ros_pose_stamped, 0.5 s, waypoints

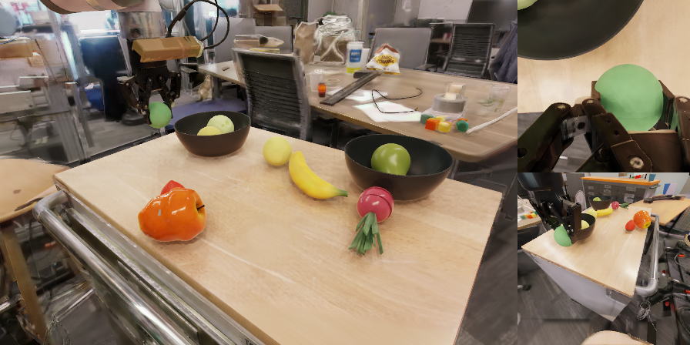R 602 245 71, -1 0 -100, -100 8 1, 50. Camera 207 -385 292, 68 57 -47, 63 -78 -3
pose: {position: {x: 0.6020, y: 0.2451, z: 0.0711}, orientation: {x: 0.679, y: -0.734, z: -0.003, w: 0.003}}
gripper: {position: 0.0502}

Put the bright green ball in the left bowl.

pose: {position: {x: 0.6052, y: 0.2423, z: 0.0818}, orientation: {x: 0.692, y: -0.722, z: 0.000, w: 0.001}}
gripper: {position: 0.0106}
